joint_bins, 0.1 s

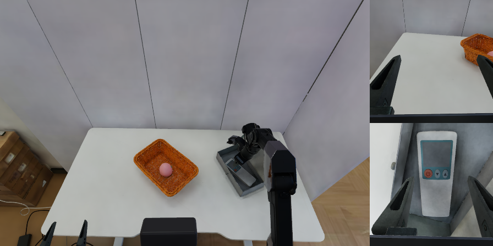R joints 2 141 -115 56 10 -38, 456 -290 82, 15 17 -97, 66 -75 -2, 68. L joints 1 0 -1 -1 3 -4, 119 343 224, 100 7 4, 7 -100 6, 97. Camera -60 -27 898, 69 1 -73, 1 -100 0

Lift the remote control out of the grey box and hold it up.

129 131 135 118 128 129 178 128 128 128 128 128 128 255
